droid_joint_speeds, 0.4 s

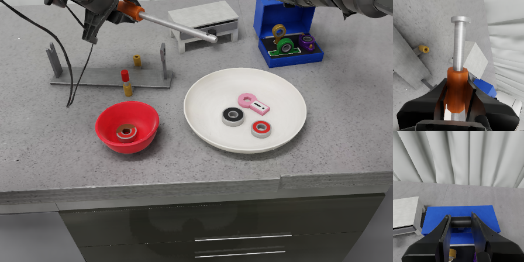R joints 1 113 -90 46 9 -48, 594 -255 131, 90 12 -43, 13 -99 0, 28. L joints -18 111 -106 -21 46 -62, 501 69 149, 56 -43 -70, 56 -42 71, 24. Camera -133 -34 480, 69 -1 -72, -4 -100 -2

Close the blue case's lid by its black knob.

[-0.04, -0.28, 0.36, -0.34, 0.14, 0.30, 1.00, 0.00, 0.00, 0.00, 0.00, 0.00, 0.00, 1.00]
